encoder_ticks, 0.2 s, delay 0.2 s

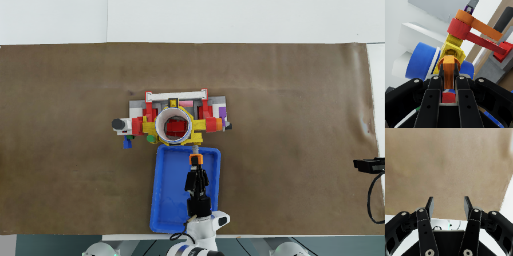R joints -1 -24 -6 -121 -2 98 -8, 429 -455 306, 0 0 -100, 9 -100 0, 54. L joints -63 7 -9 -136 106 100 -79, 434 -7 195, 100 6 -1, 2 -42 -91, 14. Camera 459 2 858, 12 0 -99, -1 -100 0
2042,1778,1985,667,2021,3161,1952,54,1326,2122,1951,503,3256,3188,1144,14

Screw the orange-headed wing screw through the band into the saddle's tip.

2042,1778,1985,667,2021,3161,1952,54,1333,2132,1958,515,3275,3197,1140,0
